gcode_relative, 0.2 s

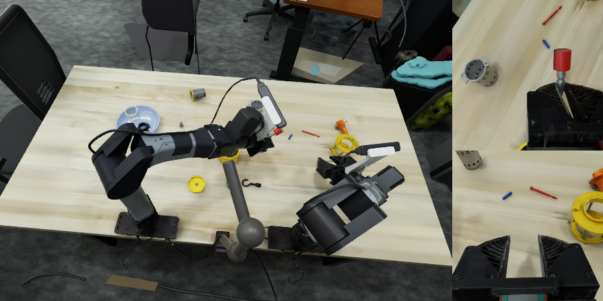R 267 -338 98, 84 31 -45, 30 -95 -11, 40. L 304 -126 147, 53 -61 -60, -84 -48 -25, 11. Camera -170 -8 846, 50 3 -87, 9 -100 2

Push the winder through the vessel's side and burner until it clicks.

T1 G91 G1 X1.7 Y24.2 Z6.5 A3.5 B5.3 C2.1 S39.1
T2 G91 G1 X0.5 Y16.8 Z0.1 A-0.6 B-6.4 C-2.1 S5.2
